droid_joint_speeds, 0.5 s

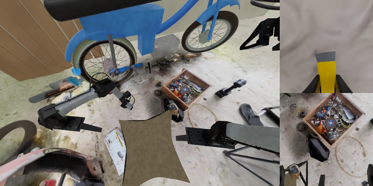R joints -14 76 99 -84 -6 -11, 272 -450 751, 48 -1 -88, -3 -100 0, 98. L joints -38 195 114 -7 10 77, 276 147 14, -10 -15 -98, -90 43 2, 19. Camera -43 -76 937, 49 9 -87, 10 -99 -5

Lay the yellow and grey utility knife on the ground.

[0.00, 0.00, 0.00, 0.00, 0.00, 0.00, 0.00, 0.00, 0.00, 0.00, -0.01, 0.00, 0.00, 0.39]
